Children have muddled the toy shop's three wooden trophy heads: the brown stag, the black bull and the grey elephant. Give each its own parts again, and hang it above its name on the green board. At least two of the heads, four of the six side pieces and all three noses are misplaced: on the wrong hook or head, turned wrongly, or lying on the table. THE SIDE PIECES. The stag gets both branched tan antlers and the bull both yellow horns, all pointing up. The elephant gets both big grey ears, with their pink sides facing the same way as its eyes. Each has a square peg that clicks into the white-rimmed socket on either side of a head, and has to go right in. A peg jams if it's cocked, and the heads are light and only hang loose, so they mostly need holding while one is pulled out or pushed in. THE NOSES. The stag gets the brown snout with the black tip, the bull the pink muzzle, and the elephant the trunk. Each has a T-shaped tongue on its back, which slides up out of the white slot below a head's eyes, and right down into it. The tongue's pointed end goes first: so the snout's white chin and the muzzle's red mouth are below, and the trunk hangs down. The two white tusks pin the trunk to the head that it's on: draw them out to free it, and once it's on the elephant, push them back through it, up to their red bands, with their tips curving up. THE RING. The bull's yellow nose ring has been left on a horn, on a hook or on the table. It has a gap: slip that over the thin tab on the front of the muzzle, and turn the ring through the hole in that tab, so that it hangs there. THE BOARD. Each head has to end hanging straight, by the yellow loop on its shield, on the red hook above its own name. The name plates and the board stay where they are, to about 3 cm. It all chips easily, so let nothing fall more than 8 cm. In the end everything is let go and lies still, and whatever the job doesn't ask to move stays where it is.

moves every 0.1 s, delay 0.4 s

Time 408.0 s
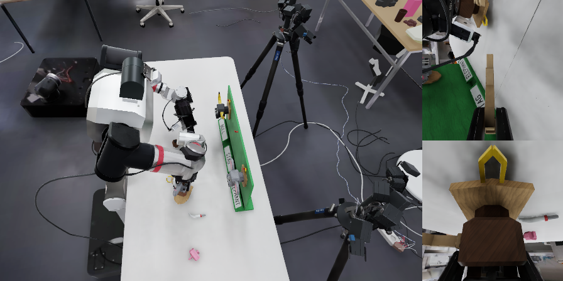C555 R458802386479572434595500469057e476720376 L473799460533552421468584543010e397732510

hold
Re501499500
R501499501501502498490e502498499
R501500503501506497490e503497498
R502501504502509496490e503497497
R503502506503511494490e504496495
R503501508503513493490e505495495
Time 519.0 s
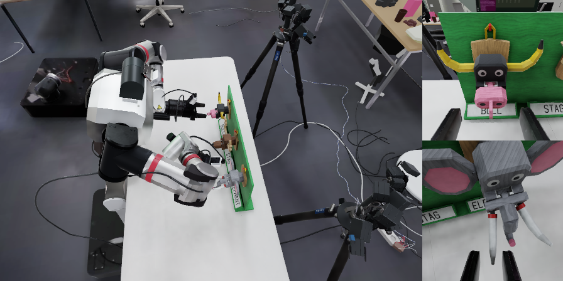C555 R496778392553585493487500401023e487700343 L489773486596527510511500401065e424713527

R502505499
R502505499
R501505498
R501505498e496506495
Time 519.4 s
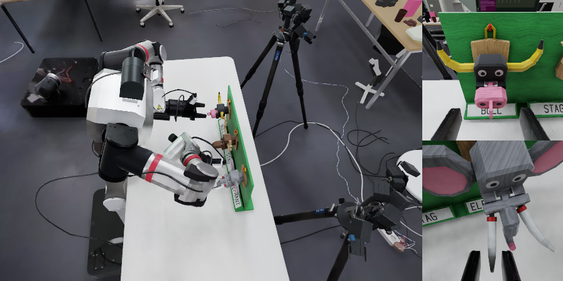C555 R498780392552585492486499401022e487700343 L489773486596527510511500401065e424713527

R500504499e496506495
R501503498
R502503498
R502503499
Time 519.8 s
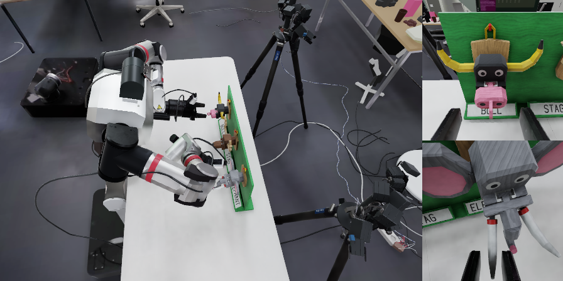C555 R498782392552585492487499401022e487700343 L489773486596527510511500401065e424713527

R502503498
R501503498
R501504498
R501504498
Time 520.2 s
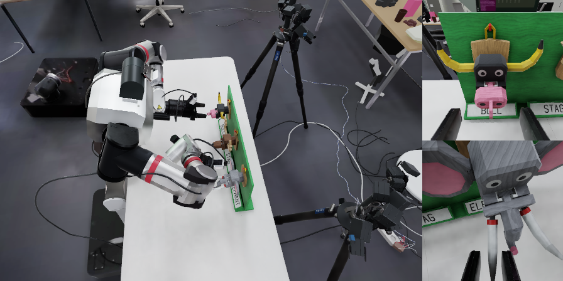C555 R499782392552585492487499401022e486702342 L489773486596527510511500401065e424713527

R501504498
R501503499
R500503499
R500504499e496505496
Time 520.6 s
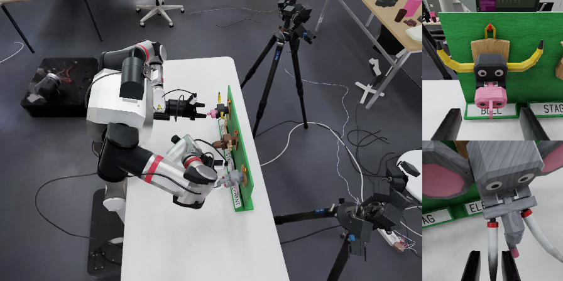C555 R500783392552585492486499401022e486702342 L489773486596527510511500401065e424713527

R500504498e496506495
R500502498500500500478
R501501498500500500478
R501501498500500500489
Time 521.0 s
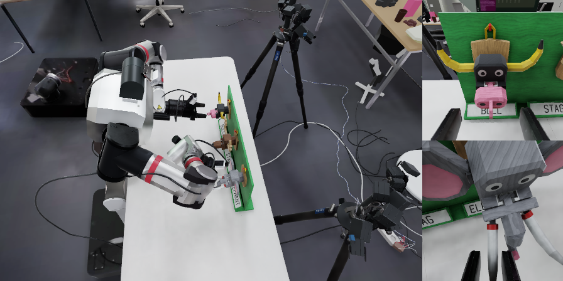C555 R500784392552585492487499401022e486703342 L489773486596527510511500401065e424713527

R500501499500501500490
R500501499500501500490
hold
hold
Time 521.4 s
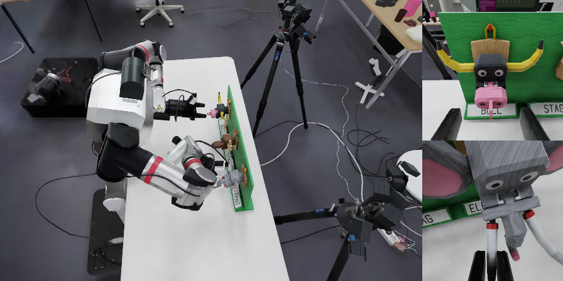C555 R500785392552585492487499401011e485704341 L489773486596527510511500401065e424713527

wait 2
R499499499500500502490
R499498499500499505490
R499497499500499506490
R499497500500499505490
R499497500500499505490
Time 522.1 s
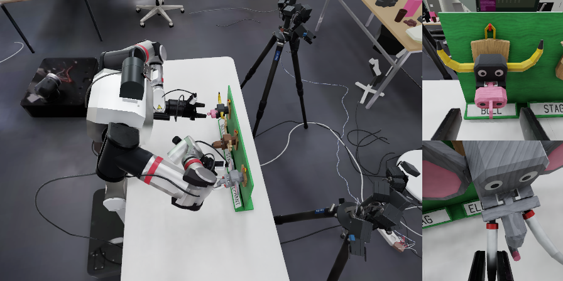C555 R500785391552585492486499401011e485704341 L489773486596527510511500401065e424713527

R499497500501499505490
R501497500
R502498500
R503498500
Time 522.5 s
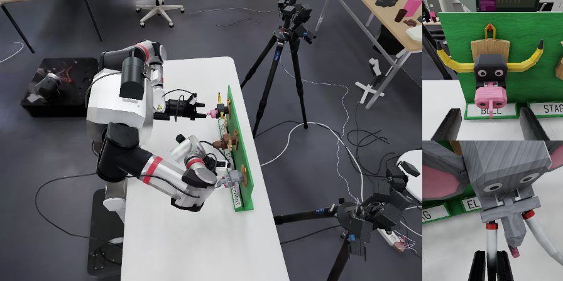C555 R500784391545589492487498401011e485701339 L489773486596527510511500401065e424713527

R504498500
R504499500
R504499500
R505498500
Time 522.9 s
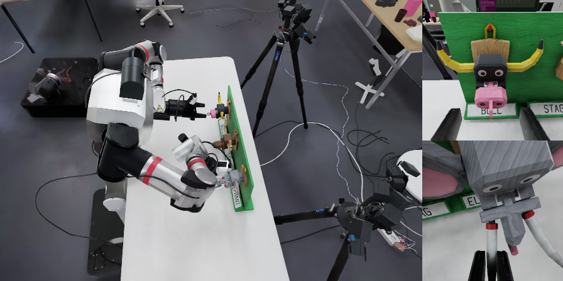C555 R500784391542591493488498401011e486700338 L489773486596527510511500401065e424713527

R504498499
R504498499
R504498499
R504498499
